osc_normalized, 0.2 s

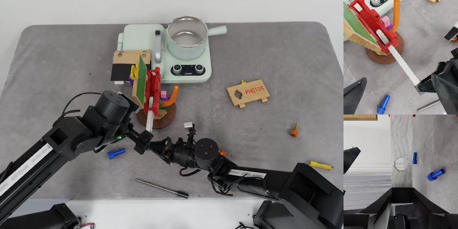R 217 50 144, 33 93 -17, -1 -17 -99, 28. L 256 85 223, 45 -36 -82, -63 -78 0, 91. Camera -12 -12 873, 42 -1 -91, -1 -100 0

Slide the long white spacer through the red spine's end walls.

[0.052, -0.009, 0.002, -0.008, 0.007, 0.008, 0.49, 0.000, 0.000, 0.000, 0.000, 0.000, 0.000, -0.99]
